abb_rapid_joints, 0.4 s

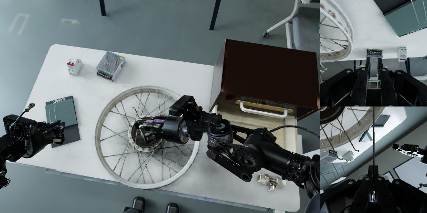R joints 80 -19 -5 86 -65 15 5, 347 97 267, 11 84 -53, -77 41 48, 3. L joints -73 85 36 -117 85 8 13, 321 382 190, 66 -10 -75, 14 99 -1, 16. Camera 155 -5 950, 36 7 -93, 18 -98 0
T_ROB_R: MoveAbsJ [79.5,-18.6,-4.9,85.7,-65.4,14.6,5.1], vmax, fine, tool0;
T_ROB_R: g_MoveTo 2.5;
T_ROB_L: MoveAbsJ [-73.3,85.4,35.7,-117.2,84.7,8.3,12.6], vmax, fine, tool0;
T_ROB_L: g_MoveTo 15.9;

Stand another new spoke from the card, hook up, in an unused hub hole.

T_ROB_R: MoveAbsJ [80.3,-12.5,-8.0,77.8,-77.0,13.2,15.0], vmax, fine, tool0;
T_ROB_R: g_MoveTo 0.0;
T_ROB_L: MoveAbsJ [-69.3,78.1,36.5,-110.6,73.3,13.3,17.5], vmax, fine, tool0;
